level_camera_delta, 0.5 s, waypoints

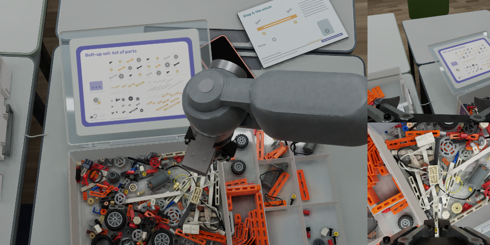R 48 1112 307, 0 100 0, -92 0 40, 6. L -366 900 167, 27 57 77, 94 1 -33, 101. Camera 1223, 0 95 32, 100 0 0

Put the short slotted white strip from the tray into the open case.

R448502469500507500494
